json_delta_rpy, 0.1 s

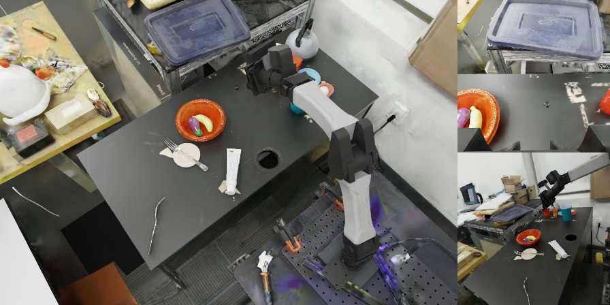R 593 -133 175, 82 -1 -57, -1 -100 0, 38. Camera 100 398 1071, 35 -30 -89, -64 -77 1

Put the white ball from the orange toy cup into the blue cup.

{"arm": {"position": {"x": -3.2, "y": -6.1, "z": 1.2}, "rotation": {"roll": 0.0, "pitch": 0.4, "yaw": -0.5}, "grip": 0.52}}
